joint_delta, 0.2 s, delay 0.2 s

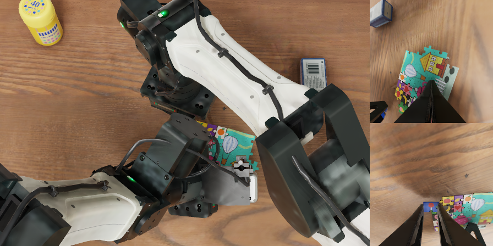R joints 40 145 126 -70 0 61, 378 68 33, 2 1 -100, -36 -93 -2, 21. L joints -37 100 34 13 7 54, 283 12 15, 41 -46 -79, -90 -5 -44, 0. Camera 5 1 850, 39 7 -92, 6 -100 -5

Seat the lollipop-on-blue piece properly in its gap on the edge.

R504516492499497492494 L500517484486492500500
